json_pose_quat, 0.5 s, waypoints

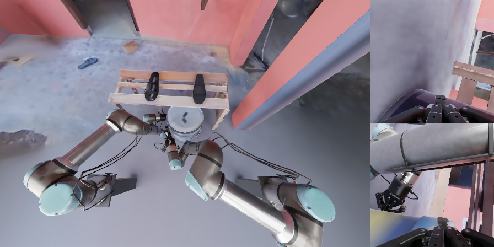R 424 159 310, 94 28 -19, 14 19 97, 1. L 639 122 66, 25 -87 -41, 35 -31 88, 0. Camera 104 4 1178, 38 1 -92, 1 -100 -1
{"right": {"position": [0.424, 0.159, 0.310], "rotation": [0.415, 0.414, 0.651, 0.482], "gripper": 0.001}, "left": {"position": [0.639, 0.122, 0.066], "rotation": [0.542, 0.811, 0.222, 0.009], "gripper": 0.000}}

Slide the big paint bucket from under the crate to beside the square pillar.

{"right": {"position": [0.422, 0.159, 0.306], "rotation": [0.416, 0.415, 0.652, 0.480], "gripper": 0.000}, "left": {"position": [0.639, 0.124, 0.062], "rotation": [0.540, 0.811, 0.223, 0.009]}}
